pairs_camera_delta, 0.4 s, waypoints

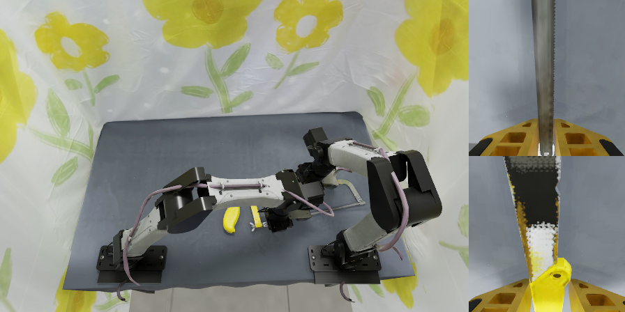R 217 110 919, -23 54 81, 18 84 -51, 25. L 121 204 859, -2 52 86, 23 84 -50, 9. Camera 872, -2 -50 -87

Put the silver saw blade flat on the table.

R: rotation rx=+0.0 ry=+0.0 rz=-0.1 grip=-25 | L: position x=+2 y=-12 z=-17 rotation rx=+0.8 ry=+2.3 rz=-1.4 grip=-9
